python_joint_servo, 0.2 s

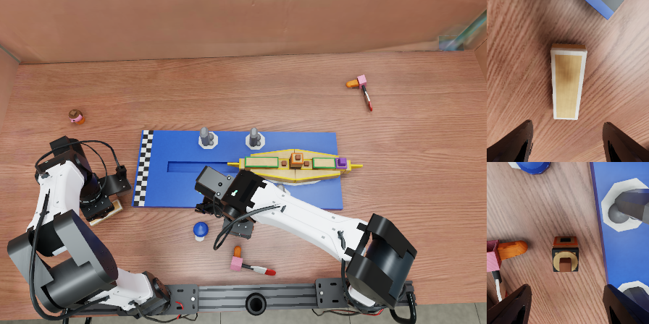R joints 57 104 80 -65 -1 -18, 184 34 115, 2 2 -100, 96 -27 1, 57. L joints 28 99 62 -55 -12 86, 238 414 72, -11 18 -98, -85 -52 0, 57. Camera 32 32 909, 36 -1 -93, -4 -100 0
right.servo_j([0.988, 1.807, 1.389, -1.127, -0.012, -0.314])
right.gripper.move(0.057)
left.servo_j([0.496, 1.720, 1.086, -0.957, -0.213, 1.502])
left.gripper.move(0.057)

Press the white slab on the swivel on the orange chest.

right.gripper.move(0.058)
left.servo_j([0.490, 1.744, 1.073, -0.930, -0.255, 1.531])
